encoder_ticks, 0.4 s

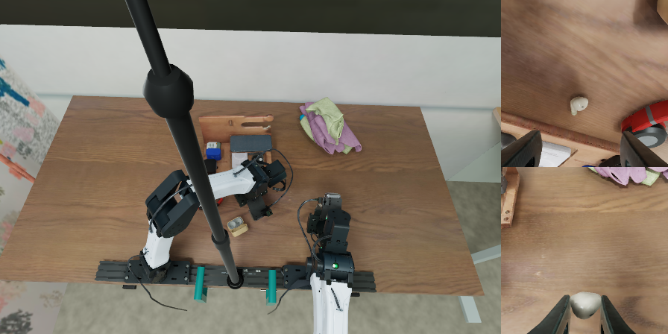R joints -4 8 18 -43 -2 -1, 191 -261 149, 83 -5 -55, -6 -100 0, 18. L joints -55 113 82 -56 -19 95, 265 -19 78, 29 16 -94, -52 85 -2, 50. Camera -152 -36 1001, 49 0 -87, 3 -100 1
2002,2139,2250,1555,2024,2041,18,1425,3334,2977,1411,1834,3128,50

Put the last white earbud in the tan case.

2002,2139,2250,1555,2024,2041,14,1435,3382,2980,1453,1735,3134,43
